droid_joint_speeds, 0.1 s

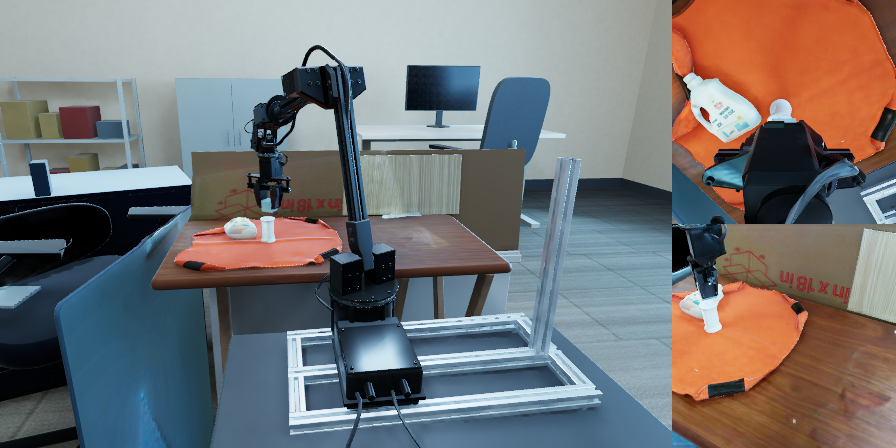R joints 25 14 4 3 72 54, 314 136 84, 1 -1 -100, -52 -85 0, 23. Camera -575 108 316, 95 -11 -30, -12 -99 1

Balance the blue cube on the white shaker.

[0.00, -0.01, 0.01, 0.00, 0.01, 0.01, 1.00]
